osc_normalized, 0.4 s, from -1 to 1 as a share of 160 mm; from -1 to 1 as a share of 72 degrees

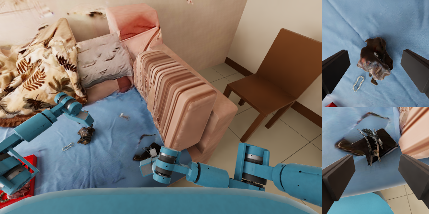R 395 18 111, 58 10 -81, 31 -94 10, 59. L 622 446 93, 25 7 -97, -30 -94 -14, 72. Base. Camera 60 -1 859, 68 -1 -74, -1 -100 1

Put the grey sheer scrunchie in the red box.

[0.000, 0.000, 0.000, 0.000, 0.000, 0.000, -0.62, 0.009, 0.028, -0.090, -0.003, 0.005, -0.008, -0.99, 0.000, 0.000, 0.000]
